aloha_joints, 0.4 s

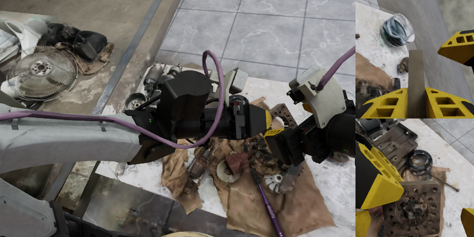R joints 24 83 57 -20 -21 -21, 333 -95 169, 44 60 -67, 81 -59 1, 88. L joints -40 101 51 30 20 -52, 336 -48 148, 45 -83 -34, -31 -49 81, 15. Camera 95 -23 561, 42 30 -86, 33 -93 -16
[-0.703, 1.769, 0.885, 0.517, 0.349, -0.908, 0.16, 0.427, 1.441, 0.996, -0.354, -0.367, -0.368, 0.93]

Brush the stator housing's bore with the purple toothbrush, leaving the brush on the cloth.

[-0.699, 1.715, 0.860, 0.456, 0.344, -0.794, 0.00, 0.505, 1.229, 0.908, -0.608, -0.215, -0.244, 0.72]
